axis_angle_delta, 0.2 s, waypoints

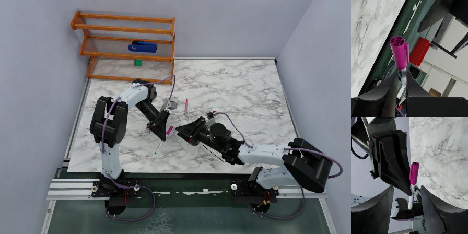R 205 26 148, 61 75 -25, -5 -28 -96, 39. L 185 94 126, -54 -65 -53, -28 -46 84, 11. Camera -171 52 941, 49 -1 -87, -1 -100 1

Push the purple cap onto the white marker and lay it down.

right position: 2.1 -2.5 -3.1; rotation: -0.99 -0.11 0.10 21.2; gripper: 4.0
left position: 2.7 -0.1 -1.8; rotation: 0.99 0.02 0.11 13.0; gripper: 0.0
